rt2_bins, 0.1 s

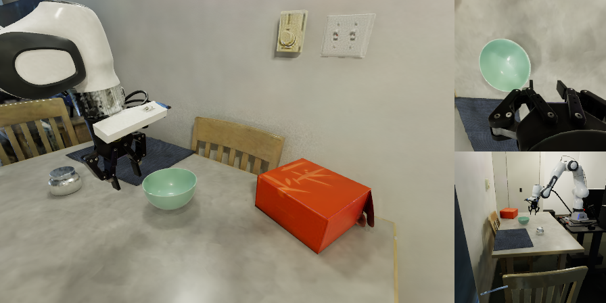R 566 -4 130, 12 -1 -99, -99 1 -12, 52. Camera 313 -445 414, 77 49 -41, 55 -83 3

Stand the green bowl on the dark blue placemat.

0 128 128 128 128 128 128 102
